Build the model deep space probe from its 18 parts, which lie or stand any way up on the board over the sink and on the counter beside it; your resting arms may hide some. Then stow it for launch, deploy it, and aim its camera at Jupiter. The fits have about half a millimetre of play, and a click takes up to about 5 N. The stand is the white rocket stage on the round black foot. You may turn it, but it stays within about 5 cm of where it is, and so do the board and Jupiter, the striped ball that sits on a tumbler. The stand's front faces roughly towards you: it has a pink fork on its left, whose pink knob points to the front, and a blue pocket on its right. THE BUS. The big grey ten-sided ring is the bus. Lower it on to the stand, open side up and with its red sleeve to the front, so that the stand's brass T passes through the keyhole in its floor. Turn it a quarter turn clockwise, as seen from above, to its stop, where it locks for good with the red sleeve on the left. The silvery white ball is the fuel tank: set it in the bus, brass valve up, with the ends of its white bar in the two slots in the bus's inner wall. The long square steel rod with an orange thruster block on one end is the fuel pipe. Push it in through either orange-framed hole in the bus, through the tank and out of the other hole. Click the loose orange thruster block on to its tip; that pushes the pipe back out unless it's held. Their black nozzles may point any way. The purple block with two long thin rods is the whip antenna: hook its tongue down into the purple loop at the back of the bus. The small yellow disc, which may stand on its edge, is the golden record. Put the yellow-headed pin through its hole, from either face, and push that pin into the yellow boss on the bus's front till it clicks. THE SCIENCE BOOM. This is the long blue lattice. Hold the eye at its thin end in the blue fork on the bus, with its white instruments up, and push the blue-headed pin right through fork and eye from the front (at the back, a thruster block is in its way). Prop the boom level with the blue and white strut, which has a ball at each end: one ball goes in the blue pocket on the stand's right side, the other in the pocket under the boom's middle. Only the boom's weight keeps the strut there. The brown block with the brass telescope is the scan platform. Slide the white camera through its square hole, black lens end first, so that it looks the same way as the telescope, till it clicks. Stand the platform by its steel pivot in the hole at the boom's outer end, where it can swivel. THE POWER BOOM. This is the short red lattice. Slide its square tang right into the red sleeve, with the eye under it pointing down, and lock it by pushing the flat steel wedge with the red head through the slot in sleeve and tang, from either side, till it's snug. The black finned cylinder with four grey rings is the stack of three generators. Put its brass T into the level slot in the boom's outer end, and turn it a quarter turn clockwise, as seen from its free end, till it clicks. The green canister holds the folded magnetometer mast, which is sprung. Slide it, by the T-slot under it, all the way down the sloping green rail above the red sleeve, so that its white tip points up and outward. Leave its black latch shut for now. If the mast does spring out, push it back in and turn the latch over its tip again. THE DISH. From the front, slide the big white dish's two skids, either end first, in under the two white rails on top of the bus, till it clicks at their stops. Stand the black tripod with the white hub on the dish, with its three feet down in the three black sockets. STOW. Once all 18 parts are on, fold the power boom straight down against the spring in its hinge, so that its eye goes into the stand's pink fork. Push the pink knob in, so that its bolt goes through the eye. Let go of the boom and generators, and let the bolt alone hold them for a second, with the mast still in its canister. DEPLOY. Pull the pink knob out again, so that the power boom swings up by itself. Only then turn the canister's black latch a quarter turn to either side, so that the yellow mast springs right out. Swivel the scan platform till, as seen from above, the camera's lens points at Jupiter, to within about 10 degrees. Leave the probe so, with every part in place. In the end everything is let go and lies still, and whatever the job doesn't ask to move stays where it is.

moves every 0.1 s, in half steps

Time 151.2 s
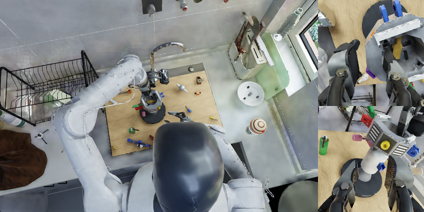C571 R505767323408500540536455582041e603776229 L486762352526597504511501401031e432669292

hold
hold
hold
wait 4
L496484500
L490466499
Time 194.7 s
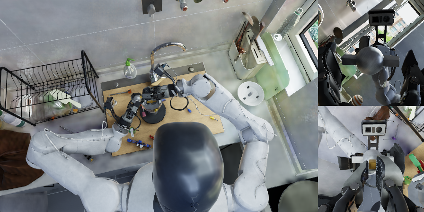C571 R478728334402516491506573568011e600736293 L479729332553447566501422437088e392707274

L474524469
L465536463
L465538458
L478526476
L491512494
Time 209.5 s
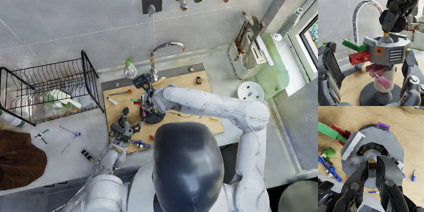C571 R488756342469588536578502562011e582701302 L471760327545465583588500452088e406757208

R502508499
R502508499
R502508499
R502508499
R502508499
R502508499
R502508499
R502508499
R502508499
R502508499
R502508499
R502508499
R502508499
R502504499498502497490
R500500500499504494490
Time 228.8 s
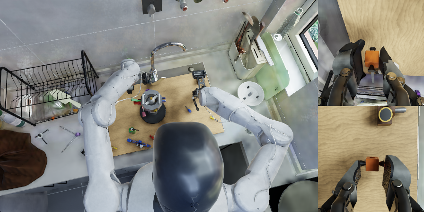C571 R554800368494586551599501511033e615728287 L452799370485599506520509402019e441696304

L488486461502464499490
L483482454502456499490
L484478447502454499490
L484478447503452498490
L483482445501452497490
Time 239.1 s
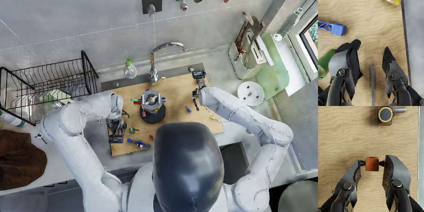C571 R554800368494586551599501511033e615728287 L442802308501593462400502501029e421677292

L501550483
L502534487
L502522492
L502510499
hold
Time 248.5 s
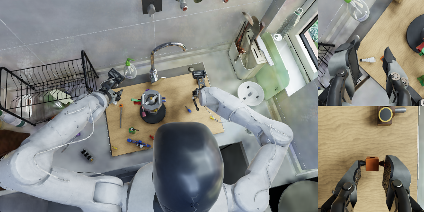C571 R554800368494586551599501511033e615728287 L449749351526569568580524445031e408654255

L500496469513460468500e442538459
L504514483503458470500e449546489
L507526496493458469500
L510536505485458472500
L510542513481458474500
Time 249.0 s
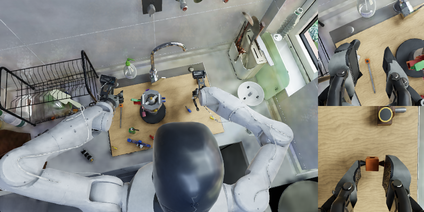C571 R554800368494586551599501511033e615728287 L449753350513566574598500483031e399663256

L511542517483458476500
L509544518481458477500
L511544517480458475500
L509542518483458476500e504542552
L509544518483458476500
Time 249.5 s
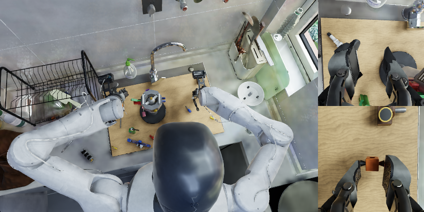C571 R554800368494586551599501511033e615728287 L451764354500576565595479525031e399672269

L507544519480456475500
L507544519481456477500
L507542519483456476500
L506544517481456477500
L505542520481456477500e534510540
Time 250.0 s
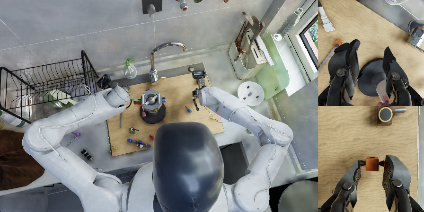C571 R554800368494586551599501511033e615728287 L452773358494586551573469561031e403679279

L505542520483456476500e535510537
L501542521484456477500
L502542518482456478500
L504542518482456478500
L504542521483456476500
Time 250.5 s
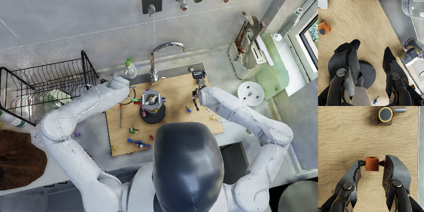C571 R554800368494586551599501511033e615728287 L454784364498595532530470591031e411684289

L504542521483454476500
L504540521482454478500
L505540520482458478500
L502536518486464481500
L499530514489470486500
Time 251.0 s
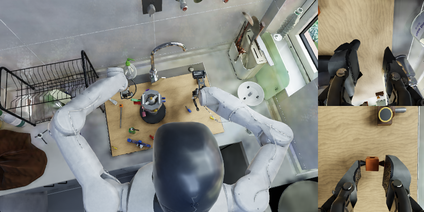C571 R554800368494586551599501511033e615728287 L455793369508598518490483598031e416692294

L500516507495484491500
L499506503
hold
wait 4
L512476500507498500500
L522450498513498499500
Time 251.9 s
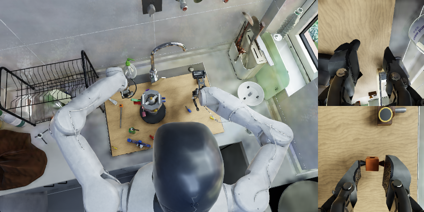C571 R554800368494586551599501511033e615728287 L456792370509597521484481597031e415693294

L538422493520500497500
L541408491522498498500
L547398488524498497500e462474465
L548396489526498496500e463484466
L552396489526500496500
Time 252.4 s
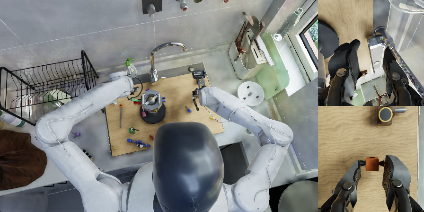C571 R554800368494586551599501511033e615728287 L467768368510591541480461590031e408685287

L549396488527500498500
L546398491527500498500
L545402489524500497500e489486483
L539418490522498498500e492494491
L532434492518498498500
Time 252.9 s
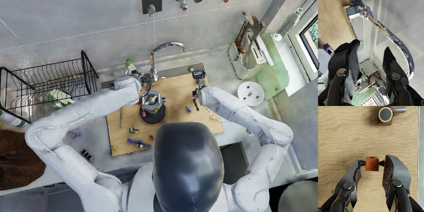C571 R554800368494586551599501511033e615728287 L477745366510579560477443579031e405680282

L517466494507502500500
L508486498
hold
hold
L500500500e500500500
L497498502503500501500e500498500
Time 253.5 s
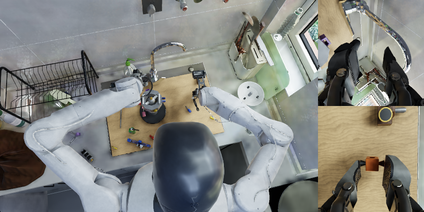C571 R554800368494586551599501511033e615728287 L479742365511578562478441578031e406679282

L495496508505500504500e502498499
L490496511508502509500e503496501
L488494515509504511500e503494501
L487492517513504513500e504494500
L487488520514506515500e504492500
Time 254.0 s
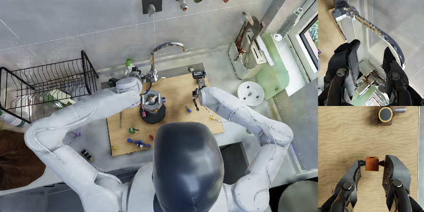C571 R554800368494586551599501511033e615728287 L476740369506572569485432572031e406678282

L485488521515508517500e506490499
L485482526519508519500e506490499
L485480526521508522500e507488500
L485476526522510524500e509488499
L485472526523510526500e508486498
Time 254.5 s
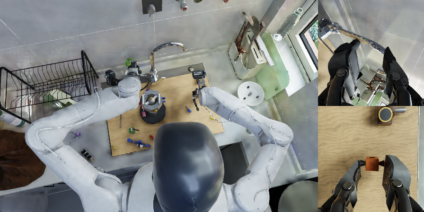C571 R554800368494586551599501511033e615728287 L472734376500559581505419558031e408675281

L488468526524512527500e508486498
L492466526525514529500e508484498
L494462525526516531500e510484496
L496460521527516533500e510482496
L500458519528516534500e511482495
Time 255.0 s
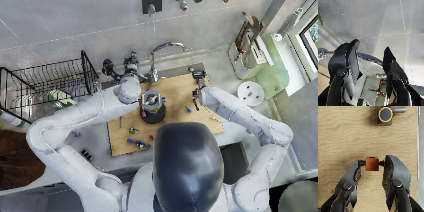C571 R554800368494586551599501511033e615728287 L470723383498536593535413534031e410671281

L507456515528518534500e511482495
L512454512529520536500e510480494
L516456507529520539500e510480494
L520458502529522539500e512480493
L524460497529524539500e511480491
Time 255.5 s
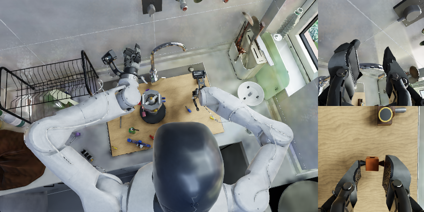C571 R554800368494586551599501511033e615728287 L475711385510510599567425501031e413667279

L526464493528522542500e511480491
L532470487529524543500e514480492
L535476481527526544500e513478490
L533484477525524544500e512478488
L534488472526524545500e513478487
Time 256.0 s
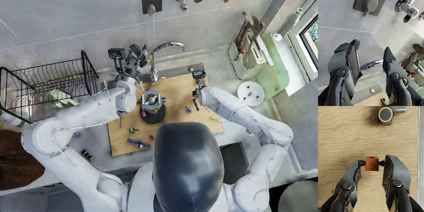C571 R554800368494586551599501511033e615728287 L483704381533492594586461467031e416661277

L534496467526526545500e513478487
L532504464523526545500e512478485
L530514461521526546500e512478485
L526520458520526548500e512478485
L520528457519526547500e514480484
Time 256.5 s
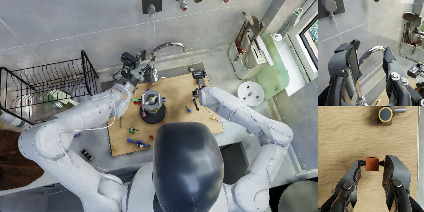C571 R554800368494586551599501511033e615728287 L491706372557492582582502443031e418657273

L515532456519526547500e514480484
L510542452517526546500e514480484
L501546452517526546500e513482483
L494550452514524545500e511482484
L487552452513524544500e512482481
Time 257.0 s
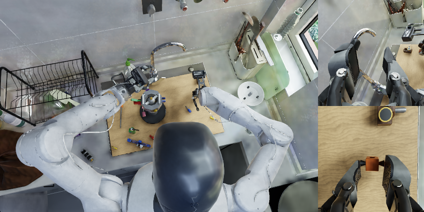C571 R554800368494586551599501511033e615728287 L493718358577511563553546428031e422652269

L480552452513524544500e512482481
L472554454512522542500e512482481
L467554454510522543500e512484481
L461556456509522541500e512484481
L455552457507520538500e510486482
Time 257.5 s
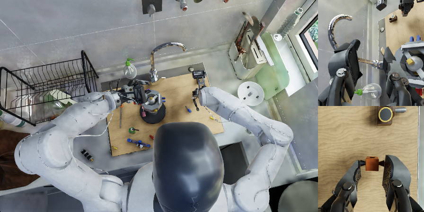C571 R554800368494586551599501511033e615728287 L485732345580536548514566427031e424648265

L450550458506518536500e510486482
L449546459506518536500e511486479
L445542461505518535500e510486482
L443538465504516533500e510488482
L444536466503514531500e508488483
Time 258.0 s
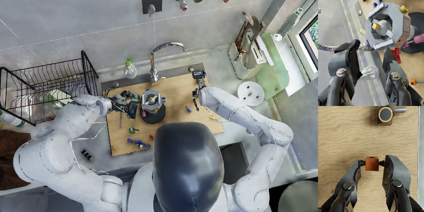C571 R554800368494586551599501511033e615728287 L472744335572559537480569430031e427645260

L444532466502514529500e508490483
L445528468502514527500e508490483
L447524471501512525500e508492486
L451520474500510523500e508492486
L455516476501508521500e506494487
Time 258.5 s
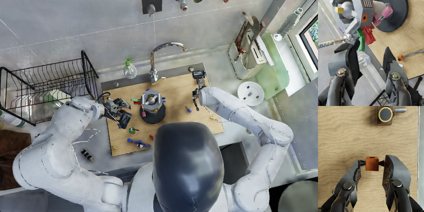C571 R554800368494586551599501511033e615728287 L459750328561574529456562435031e428643257

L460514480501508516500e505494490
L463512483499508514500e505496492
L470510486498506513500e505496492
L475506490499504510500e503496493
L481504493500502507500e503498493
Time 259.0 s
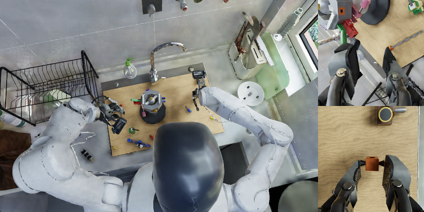C571 R554800368494586551599501511033e615728287 L452753324554580525446556437031e429642255

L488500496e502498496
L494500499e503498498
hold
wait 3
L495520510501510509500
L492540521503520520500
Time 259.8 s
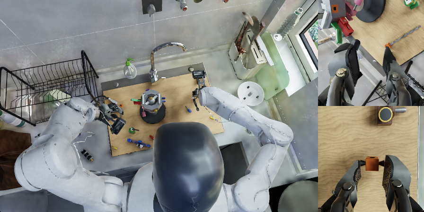C571 R554800368494586551599501511033e615728287 L449755325550583524440553441031e431643259

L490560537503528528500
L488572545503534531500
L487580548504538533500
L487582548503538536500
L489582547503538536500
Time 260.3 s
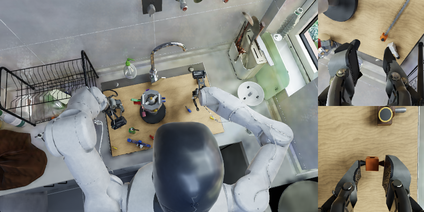C571 R554800368494586551599501511033e615728287 L446773336529595514412532466031e441651278

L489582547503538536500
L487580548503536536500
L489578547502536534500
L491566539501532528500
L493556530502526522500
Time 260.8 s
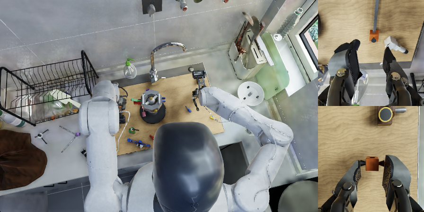C571 R554800368494586551599501511033e615728287 L443792348505599512400505497031e454665292

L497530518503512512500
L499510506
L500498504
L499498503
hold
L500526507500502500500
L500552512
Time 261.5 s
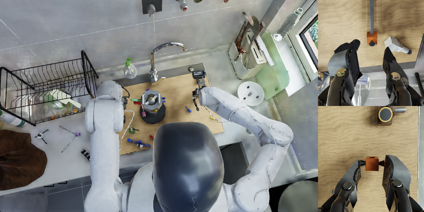C571 R554800368494586551599501511033e615728287 L443797350502599512400502501031e456670295

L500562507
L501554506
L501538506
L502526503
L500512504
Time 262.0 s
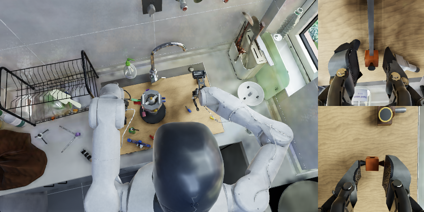C571 R554800368494586551599501511033e615728287 L443808351502599511400501501031e456679300

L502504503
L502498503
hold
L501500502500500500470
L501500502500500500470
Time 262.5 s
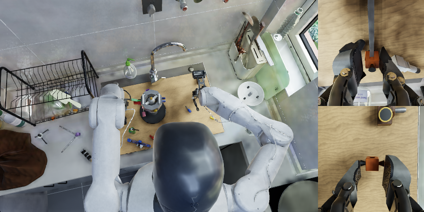C571 R554800368494586551599501511033e615728287 L443808351502599511400502501019e456679300

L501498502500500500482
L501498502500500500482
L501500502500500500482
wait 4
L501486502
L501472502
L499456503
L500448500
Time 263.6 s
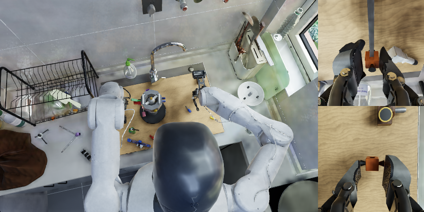C571 R554800368494586551599501511033e615728287 L443802351502599511400502501019e456676298

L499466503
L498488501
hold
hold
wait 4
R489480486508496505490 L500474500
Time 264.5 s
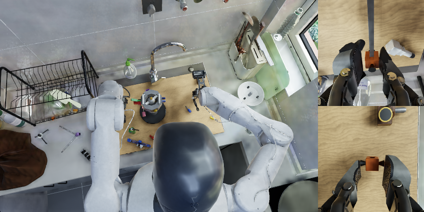C571 R553799368493585552599501511033e616728286 L443798351502599511400502501019e456672296

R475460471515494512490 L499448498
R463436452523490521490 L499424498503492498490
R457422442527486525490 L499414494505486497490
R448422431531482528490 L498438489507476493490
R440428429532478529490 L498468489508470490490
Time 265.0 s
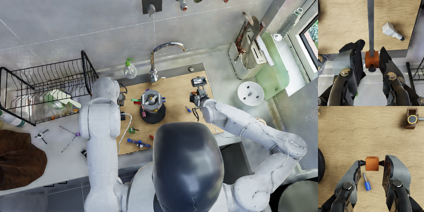C571 R541781356469566569595517526033e627730274 L442783349503599515401505488019e455660288

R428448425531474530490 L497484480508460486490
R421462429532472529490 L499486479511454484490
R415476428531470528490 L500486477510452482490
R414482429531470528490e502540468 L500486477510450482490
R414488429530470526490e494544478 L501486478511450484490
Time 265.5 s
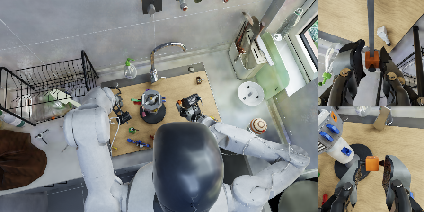C571 R520770340437530572578526557033e631737264 L440779344508596528417522449019e448653282

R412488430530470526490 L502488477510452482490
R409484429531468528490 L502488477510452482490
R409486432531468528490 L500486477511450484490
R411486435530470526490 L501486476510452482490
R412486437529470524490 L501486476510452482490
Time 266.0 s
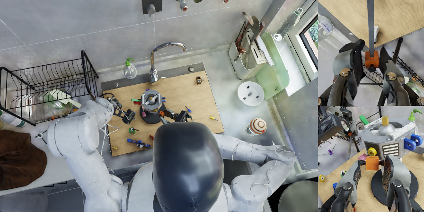C571 R497763323416491554551520583033e624748265 L439776338506591541452539421019e441648275

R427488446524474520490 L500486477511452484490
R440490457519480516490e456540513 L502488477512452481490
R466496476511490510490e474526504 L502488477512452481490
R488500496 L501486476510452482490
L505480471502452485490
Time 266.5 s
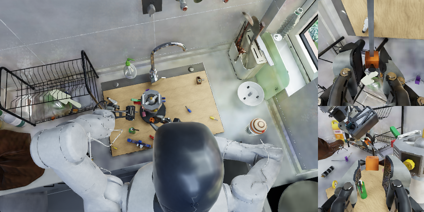C571 R487761316412477542540514591033e617754268 L438772332498586551498551414019e435645267

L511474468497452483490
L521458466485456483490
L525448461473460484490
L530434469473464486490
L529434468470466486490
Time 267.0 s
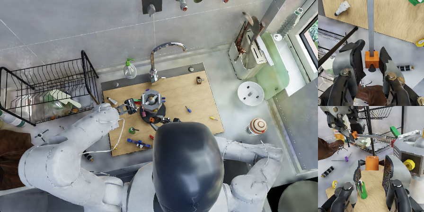C571 R487761316412477542540514591033e617754268 L443762319493596528538528412019e434640255

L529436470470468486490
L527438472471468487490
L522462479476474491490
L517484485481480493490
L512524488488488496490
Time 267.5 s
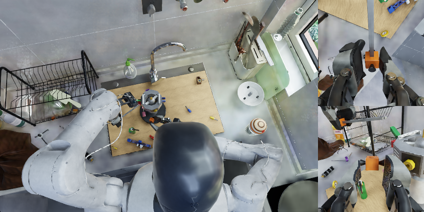C571 R487761316412477542540514591033e617754268 L448753311498600504560505420019e437639253

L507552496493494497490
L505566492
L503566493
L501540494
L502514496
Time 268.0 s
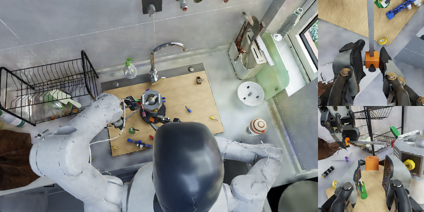C571 R487761316412477542540514591033e617754268 L449765310498600501562502421019e438642262

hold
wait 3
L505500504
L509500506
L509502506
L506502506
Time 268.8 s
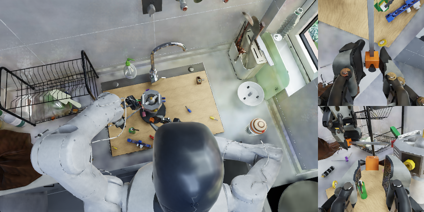C571 R487761316412477542540514591033e617754268 L450765312499600501562502421019e438642263

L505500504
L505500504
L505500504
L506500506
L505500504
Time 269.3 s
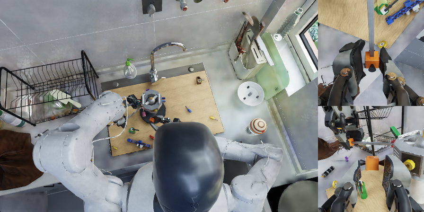C571 R487761316412477542540514591033e617754268 L451765313499600501562502421019e439643264

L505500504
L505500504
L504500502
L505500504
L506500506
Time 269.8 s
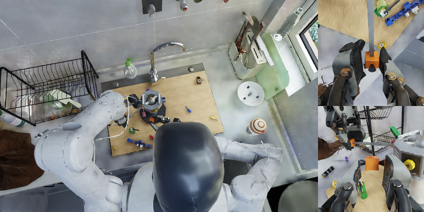C571 R487761316412477542540514591033e617754268 L452766313499600501562501421019e440643265

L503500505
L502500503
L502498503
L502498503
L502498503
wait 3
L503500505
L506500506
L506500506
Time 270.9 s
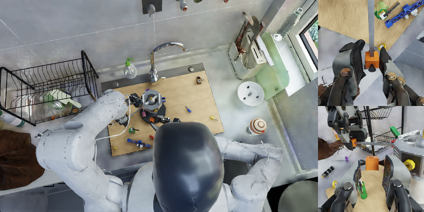C571 R487761316412477542540514591033e617754268 L454766314499600501562502421019e441643265

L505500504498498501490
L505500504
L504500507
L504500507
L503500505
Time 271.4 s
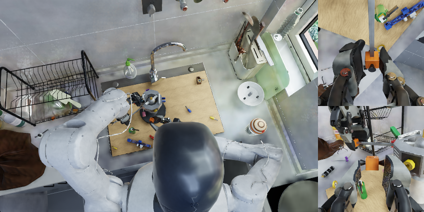C571 R487761316412477542540514591033e617754268 L455765315499600500562501422019e442643267

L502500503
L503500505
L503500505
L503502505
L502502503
